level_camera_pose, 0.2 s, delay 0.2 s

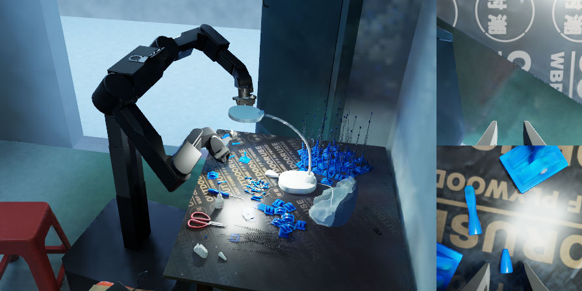R 29 1186 1615, 38 90 22, 50 -1 -87, 25. L 133 1132 1919, 9 96 -25, -94 0 -34, 20. Camera 1204, 0 56 83, 100 0 0
R507796654538590522550499413025 L533783730509596475406500466020

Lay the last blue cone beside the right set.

R507792653538590521550500413026
